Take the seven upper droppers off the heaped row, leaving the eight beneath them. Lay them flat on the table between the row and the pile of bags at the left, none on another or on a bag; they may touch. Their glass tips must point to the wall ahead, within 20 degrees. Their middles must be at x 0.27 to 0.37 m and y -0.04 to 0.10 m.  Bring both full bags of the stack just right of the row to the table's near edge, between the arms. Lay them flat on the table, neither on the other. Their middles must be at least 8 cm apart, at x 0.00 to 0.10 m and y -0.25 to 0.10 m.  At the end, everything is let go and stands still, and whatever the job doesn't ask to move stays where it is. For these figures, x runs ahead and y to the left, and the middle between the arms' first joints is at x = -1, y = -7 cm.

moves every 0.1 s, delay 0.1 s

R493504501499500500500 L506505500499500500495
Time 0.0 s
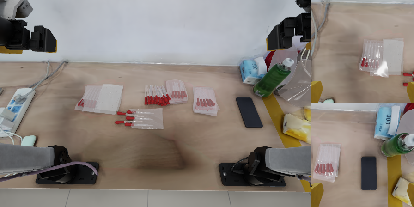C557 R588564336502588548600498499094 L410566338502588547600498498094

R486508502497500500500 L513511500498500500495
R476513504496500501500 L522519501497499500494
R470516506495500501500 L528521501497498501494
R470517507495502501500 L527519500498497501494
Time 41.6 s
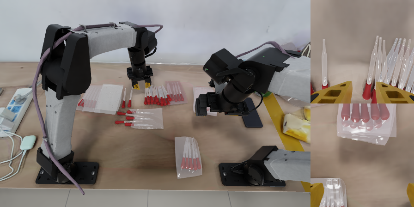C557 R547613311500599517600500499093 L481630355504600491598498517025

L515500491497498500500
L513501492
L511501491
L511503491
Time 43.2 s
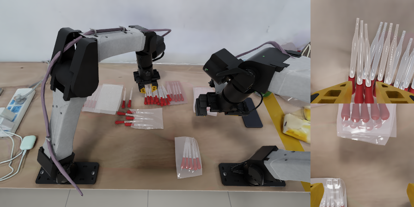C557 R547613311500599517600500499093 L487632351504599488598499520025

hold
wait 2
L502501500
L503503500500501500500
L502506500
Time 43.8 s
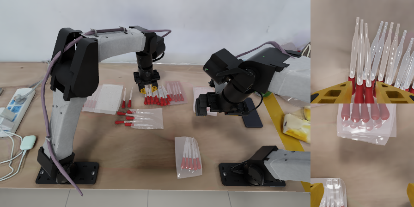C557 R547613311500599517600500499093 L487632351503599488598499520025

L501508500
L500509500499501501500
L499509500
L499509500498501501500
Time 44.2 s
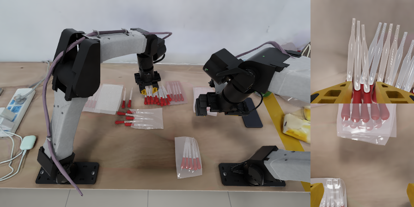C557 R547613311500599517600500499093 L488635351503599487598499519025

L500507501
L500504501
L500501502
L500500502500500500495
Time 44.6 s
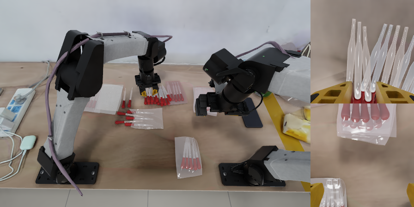C557 R547613311500599517600500499093 L487637350502599486598501519025

L500499502500500500495
L500499502500500500494
L500499502500500500494
L500499502500500500494
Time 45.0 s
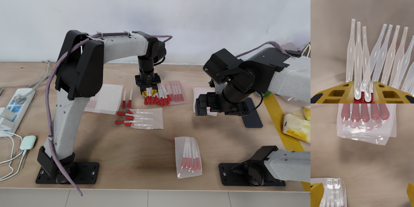C557 R547613311500599517600500499093 L488637350502599486598501519018

L500499502501500500494
L501499503501500500495
L500499502500500500495
L501496503501500499507
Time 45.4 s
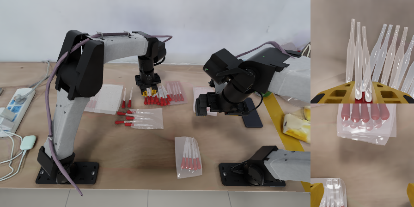C557 R547613311500599517600500499093 L488637350502599486598501519016

L501492503502500499500
L502486503504501498500
L503480505505501496500
L503470506507500495500
L505459507509500493500
L498454504512504494500
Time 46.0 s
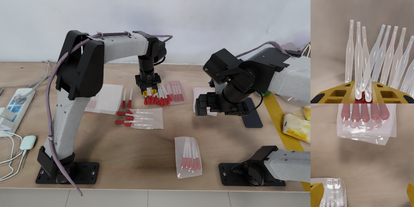C557 R547613311500599517600500499093 L488637351503599486598500519016

L490452500514507494500
L481463494514510497500
L474478489513512501500
L471492489510512503500
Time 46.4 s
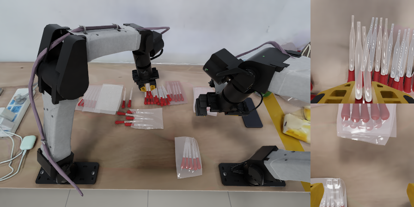C557 R547613311500599517600500499093 L487628350508600496599492513016

L473498491508510504500
L477497495507508504500
L482493499506505503500
L484491501505503501500
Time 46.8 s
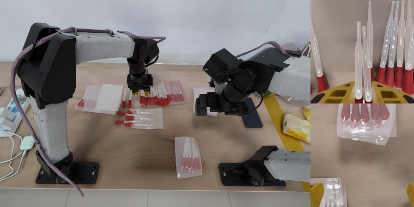C557 R547613311500599517600500499093 L481631346504600499600496502016

L486491503505501500500
L486492502504501500500
L488493502504500501500
L488493502504500501500
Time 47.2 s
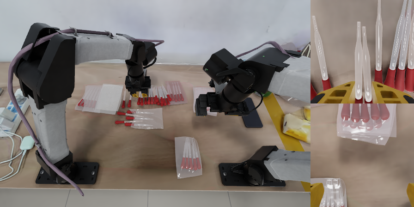C557 R547613311500599517600500499093 L479633345503600498600497500016

L488495502504500501500
L488494501503500500500
L489492501503499500500
L491490502504499500500
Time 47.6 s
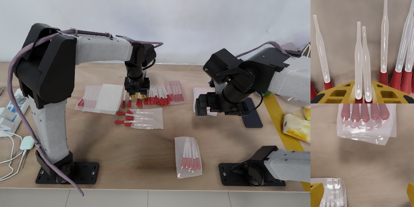C557 R547613311500599517600500499093 L477635345502600498600498499016

L493490502504499500500
L493490502504499500500
L493489502504499500500
L494489503504499500500
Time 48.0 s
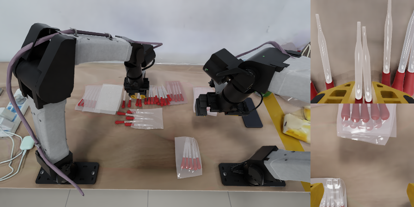C557 R547613311500599517600500499093 L477635345502600498600498500016

L496491503503500499500
L498496501
hold
hold
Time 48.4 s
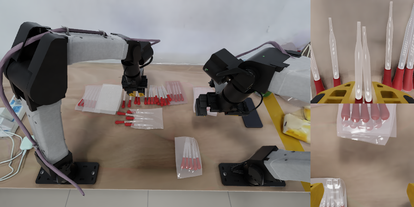C557 R547613311500599517600500499093 L475632346502600501600498500016

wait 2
L499509499498500502500
L498517498496500503500
L498521498496500503500
L498524498495500503500
L497524497495500504500
L497522496495500504500
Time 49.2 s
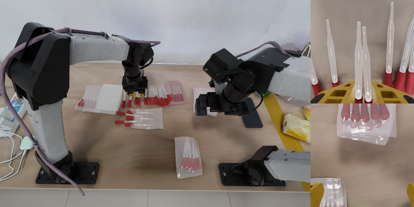C557 R547613311500599517600500499093 L476634346502600501600498500016

L497518497496500503500
L498516497496500503500
L498515497496500502514
L498515497496500502510
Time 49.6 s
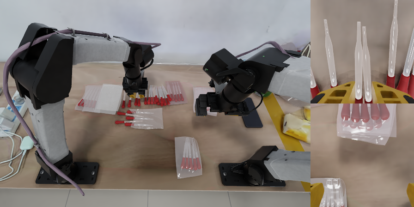C557 R547613311500599517600500499093 L475635346501600500600499500019

L498515497496500502500
L498515497496500502500
L498512498497500502500
L499506499
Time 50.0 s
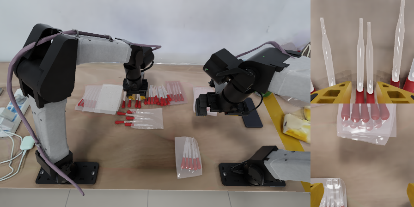C557 R547613311500599517600500499093 L475638346500600498600500499026

hold
L501496501501500499500
L502492502
L503485503504500497500
L504477505506500496500
L505471506507500495500
L505465507508500494500
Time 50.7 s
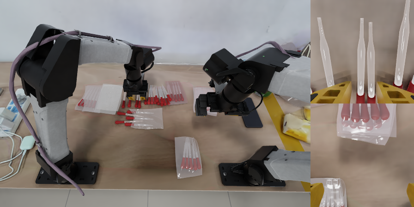C557 R547613311500599517600500499093 L475638346500600498600500499026

L516468507506497495495
L526474506503493496495
L540479506501489497500
L549487504498487498500
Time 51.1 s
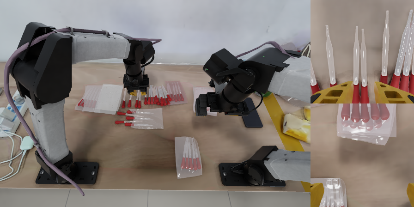C557 R547613311500599517600500499093 L478631349503600502600497503022

L546495499496487499500
L545496499496485498500
L544492500496485497500
L543491500496485497500
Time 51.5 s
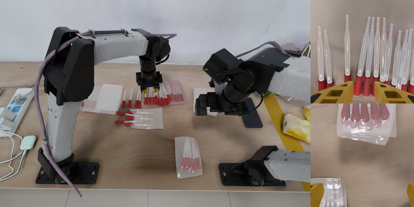C557 R547613311500599517600500499093 L491631350501600499599499514022

L534493498497489497500
L529496498498491497500
L525496498497492498500
L524496498498493498500
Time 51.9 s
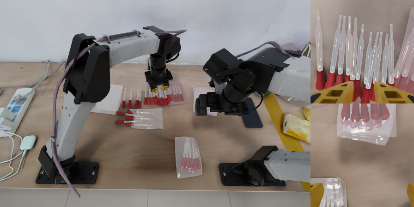C557 R547613311500599517600500499093 L499631352502600497597499524022

L523497497498494498500
L520497495498495498500
L517498496499497498500
L515499497
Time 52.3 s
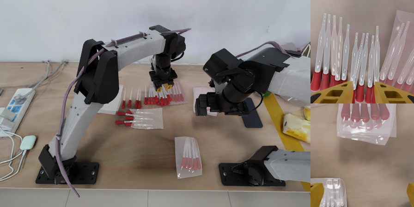C557 R547613311500599517600500499093 L504631353502600496596499529022

L514500497
L514500498
L512499496
L511497495
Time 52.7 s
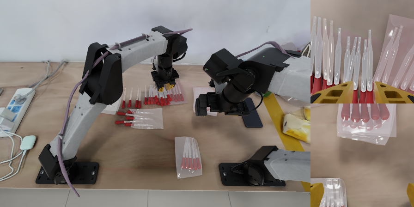C557 R547613311500599517600500499093 L505633354502600496595499530022

L510496493
L509495493
L509495493
L509495493
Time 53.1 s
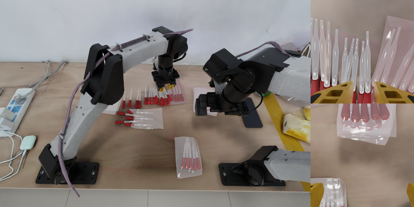C557 R547613311500599517600500499093 L506633354502600496595499530022

L508496494
L504499496
hold
hold
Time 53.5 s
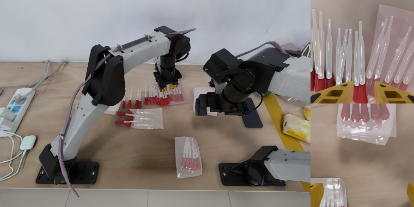C557 R547613311500599517600500499093 L508632353503600495595498530022

hold
L499502499499500501500
L500504497
L501507498499500501500
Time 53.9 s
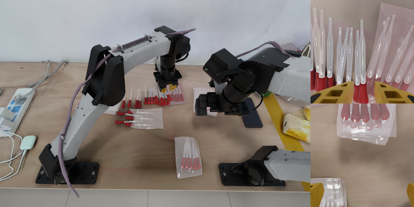C557 R547613311500599517600500499093 L508632352503600494595499530022

L501508499
L501510499499500501500
L501510499
L501510499499500501500
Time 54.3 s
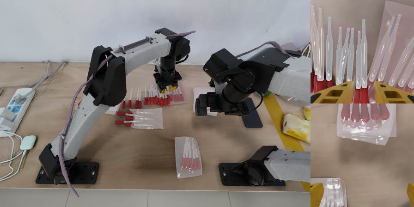C557 R547613311500599517600500499093 L508634352502600493595501531022

L501509499
L501507499
L502505500
L501504499500500500495
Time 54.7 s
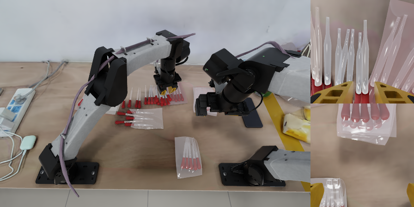C557 R547613311500599517600500499093 L508636352501600492595502531022

L501504499499501500495
L501504499500501500494
L502504500500501500494
L501502500500501500494
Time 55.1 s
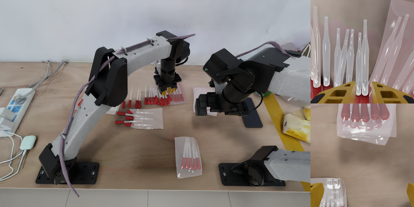C557 R547613311500599517600500499093 L508636352501600492595502531014

L500501500500501500495
L500501500500500500495
L500500500500500500495
L500500500500500500495
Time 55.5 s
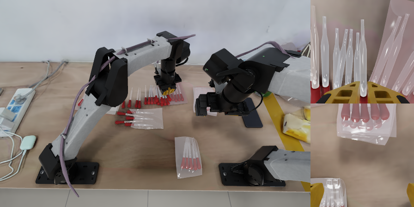C557 R547613311500599517600500499093 L508637352501600491595502531006

L500500500500500500495
L500500500500500500495
L500500500500500500507
hold
hold
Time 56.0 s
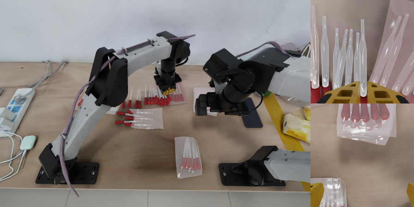C557 R547613311500599517600500499093 L508637352501600491595502531005

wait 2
L501497501
L501493501501500499500
L503487503503500498500
L503480502503500497500
L504467504505500495500
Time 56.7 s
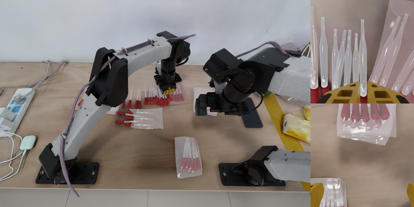C557 R547613311500599517600500499093 L508637352501600492595501531005

L505454505508500492500
L494444507510503492500
L481435507512506492500
L468442507512508494500
L458455509510509496500
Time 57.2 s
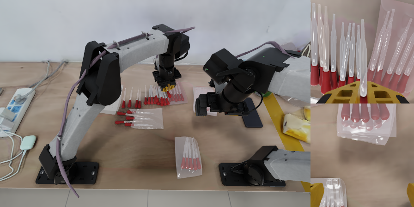C557 R547613311500599517600500499093 L507627351506600497596495527005

L461471510508507499500
L458483510507507501500
L457488508507509502500
L454487507507509502500
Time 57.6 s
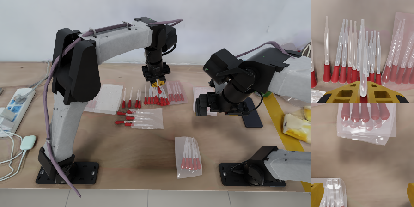C557 R547613311500599517600500499093 L496623352508600500598492520005

L452486510508509502500
L451488510509510502500
L451491509508510503500
L452493507507510503500
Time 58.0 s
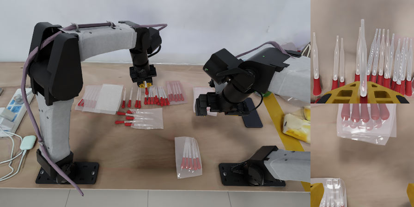C557 R547613311500599517600500499093 L483626353506600503599493512005

L457494507507509503500
L462493506506508503500
L468492506506507503500
L476489506506506502500
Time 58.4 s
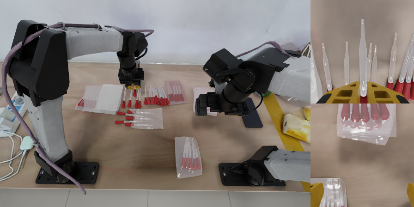C557 R547613311500599517600500499093 L471629354504600503600496504005

L481490505505504501500
L484491505505502501500
L485492505504501501500
L486492504504500501500
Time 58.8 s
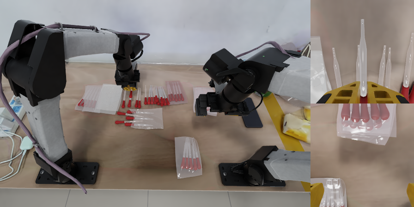C557 R547613311500599517600500499093 L468632354503600503600497499005

L486492505504500501500
L486493504503499501500
L486494505503499501500
L487494505503499501500
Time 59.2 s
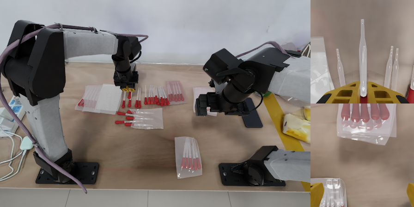C557 R547613311500599517600500499093 L466633354503600503600497499005

L489493504503499501500
L490492503503500501500
L491492503503499501500
L491492504503499501500
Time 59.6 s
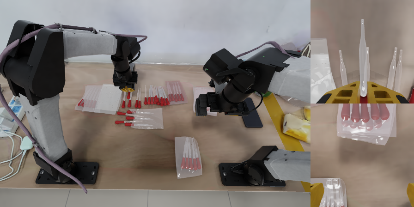C557 R547613311500599517600500499093 L465634354503600502600497499005

L491491504504499501500
L492491504504499501500
L495490503503500500500
L499492503
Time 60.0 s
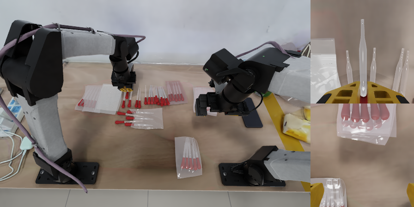C557 R547613311500599517600500499093 L463633354502600504600498500005

L500496501
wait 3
L499508500498500501500
L498516499496500502500
L498519499496500502500
L498523499495500502500
L498524498495500503500
